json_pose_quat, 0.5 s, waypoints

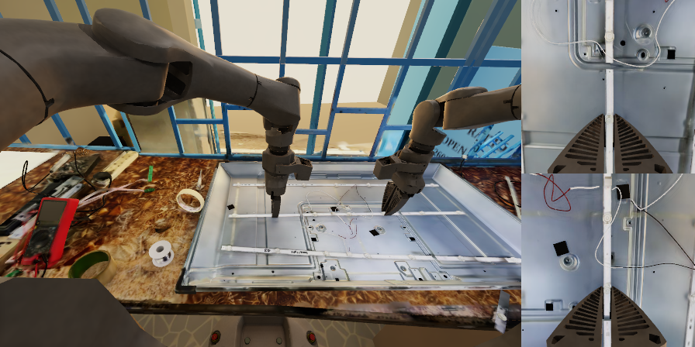R 283 -408 27, 0 0 -100, 100 3 0, 12. L 273 -26 26, 0 0 -100, -100 -3 0, 14. Base. Camera -220 26 545, 81 -1 -59, 0 -100 1
{"right": {"position": [0.283, -0.408, 0.027], "rotation": [0.000, -0.697, -0.717, 0.000], "gripper": 0.012}, "left": {"position": [0.273, -0.026, 0.026], "rotation": [0.002, -0.719, 0.695, 0.001], "gripper": 0.014}, "base": [0.000, 0.000, 0.000]}

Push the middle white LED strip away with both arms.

{"right": {"position": [0.285, -0.409, 0.026], "rotation": [0.000, -0.698, -0.716, 0.000], "gripper": 0.011}, "left": {"position": [0.278, -0.027, 0.026], "gripper": 0.012}}
